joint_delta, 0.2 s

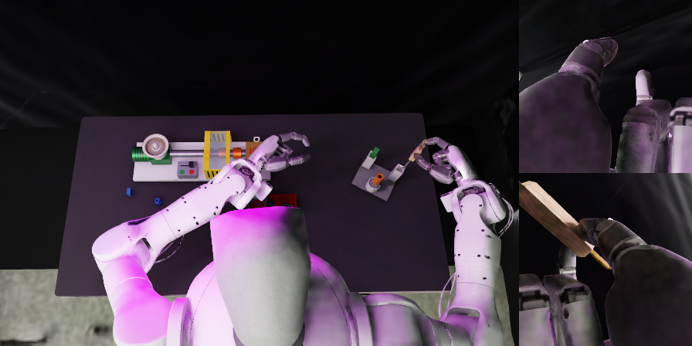R joints -5 -50 110 87 -82 19 13, 457 -435 223, 49 73 -47, -84 55 -2, 12, tips -45 -83 197, -44 -102 196, -28 -77 98, -6 -78 91, 12 -85 82. L joints 56 -30 18 95 -50 -19 -6, 456 -124 251, -7 -100 -5, 94 -4 -33, 32, tips -48 76 196, -47 116 196, -26 79 99, -6 81 93, 13 86 83. Camera 22 17 1262, 35 -1 -94, -3 -100 0

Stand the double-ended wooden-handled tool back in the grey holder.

R503518490496494480500488t500500500i500500500l500500500 L500500500500500500500502t500500500i500500500m500500500r500500500l500500500
